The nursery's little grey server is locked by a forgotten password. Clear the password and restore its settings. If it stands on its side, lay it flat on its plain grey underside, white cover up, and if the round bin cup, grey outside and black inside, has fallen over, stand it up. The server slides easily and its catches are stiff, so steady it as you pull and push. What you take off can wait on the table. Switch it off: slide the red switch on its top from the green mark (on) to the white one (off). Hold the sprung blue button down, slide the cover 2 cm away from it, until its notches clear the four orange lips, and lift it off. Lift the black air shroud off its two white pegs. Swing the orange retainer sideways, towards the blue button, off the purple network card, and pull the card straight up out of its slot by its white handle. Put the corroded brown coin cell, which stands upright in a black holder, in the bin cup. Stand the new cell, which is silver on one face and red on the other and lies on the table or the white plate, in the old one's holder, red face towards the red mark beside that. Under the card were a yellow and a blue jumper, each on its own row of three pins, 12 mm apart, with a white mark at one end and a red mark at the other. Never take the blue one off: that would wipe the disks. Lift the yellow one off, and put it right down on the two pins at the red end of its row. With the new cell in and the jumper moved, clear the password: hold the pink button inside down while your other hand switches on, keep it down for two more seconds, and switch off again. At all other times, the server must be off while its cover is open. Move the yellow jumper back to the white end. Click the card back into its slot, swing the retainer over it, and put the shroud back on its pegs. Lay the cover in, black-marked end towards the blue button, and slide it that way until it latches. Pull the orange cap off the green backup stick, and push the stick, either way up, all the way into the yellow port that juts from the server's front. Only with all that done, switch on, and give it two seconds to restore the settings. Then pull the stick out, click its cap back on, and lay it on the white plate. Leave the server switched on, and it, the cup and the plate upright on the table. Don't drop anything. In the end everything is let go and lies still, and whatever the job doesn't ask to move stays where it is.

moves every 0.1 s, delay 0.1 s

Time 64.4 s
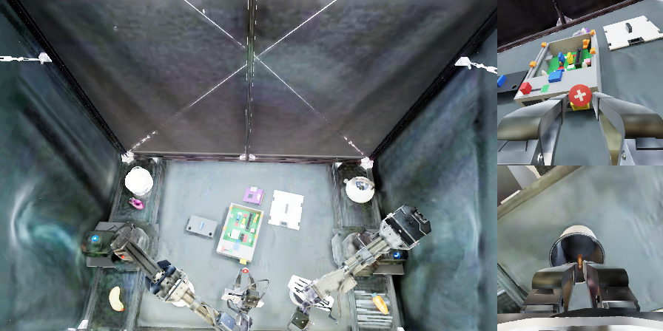C563 R556782263498600499586501449006 L502786283509529595405473517022

R505529502
R505524503
R505516503
R505514503
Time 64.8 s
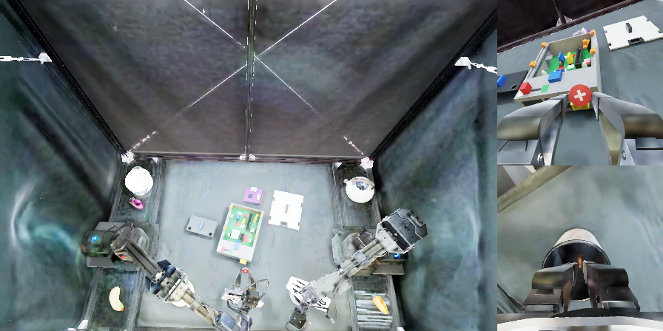C563 R556790263498600499586501449006 L502786283509529595405473517022

R505514503
R505514503
R505512503
R505511503
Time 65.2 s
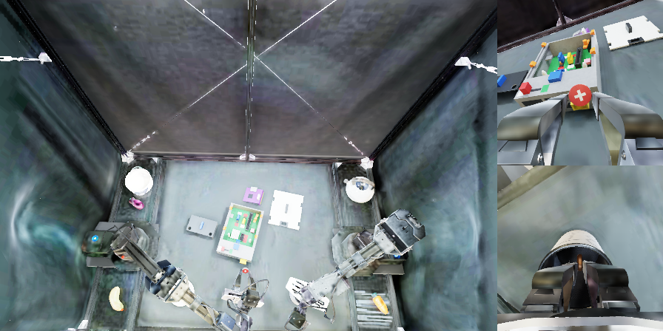C563 R556793263498600499586501449006 L502786283509529595405473517022

R505512503
R506512503
R506509503
R505506503
